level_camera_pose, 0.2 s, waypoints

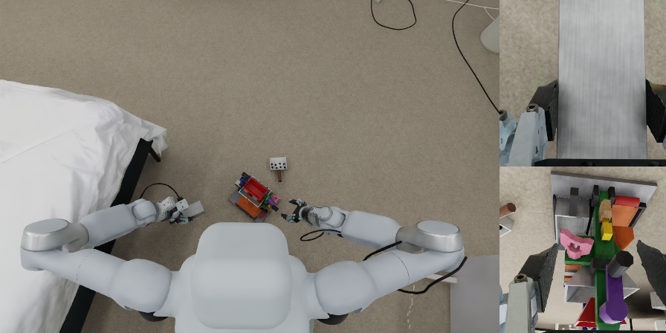R 163 1330 284, -48 81 34, -56 1 -83, 66. L -269 1370 271, 45 87 18, 45 -5 -89, 56. Camera 1495, 0 94 34, 100 0 0
R541833321452581534444501417066 L433843318545587518545495411056

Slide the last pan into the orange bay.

R529822323445579528453499412101 L440833321549587510532494405043
